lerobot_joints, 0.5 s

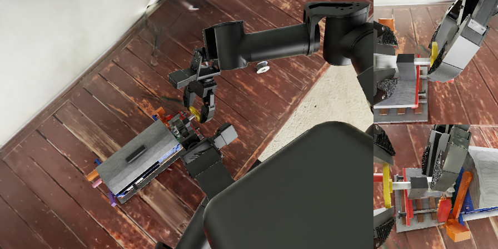R joints -39 -52 63 -97 -22 41 58, 333 -173 107, -23 50 -84, 92 -18 -36, 66. L joints -15 10 -80 -102 -67 65 -41, 339 -105 124, 60 -28 -75, -75 13 -65, 20. Camera 180 48 953, 18 -20 -96, -75 -66 0
{"right_j1.pos": -38.7, "right_j2.pos": -51.7, "right_j3.pos": 63.3, "right_j4.pos": -96.7, "right_j5.pos": -22.0, "right_j6.pos": 41.2, "right_j7.pos": 58.1, "right_grip.pos": 80, "left_j1.pos": -15.4, "left_j2.pos": 10.4, "left_j3.pos": -80.2, "left_j4.pos": -101.8, "left_j5.pos": -67.1, "left_j6.pos": 64.6, "left_j7.pos": -41.2, "left_grip.pos": 24}

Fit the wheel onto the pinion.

{"right_j1.pos": -39.2, "right_j2.pos": -50.6, "right_j3.pos": 63.6, "right_j4.pos": -96.8, "right_j5.pos": -21.9, "right_j6.pos": 42.6, "right_j7.pos": 57.8, "right_grip.pos": 31, "left_j1.pos": -15.4, "left_j2.pos": 10.4, "left_j3.pos": -80.2, "left_j4.pos": -101.8, "left_j5.pos": -67.1, "left_j6.pos": 64.6, "left_j7.pos": -41.2, "left_grip.pos": 0}
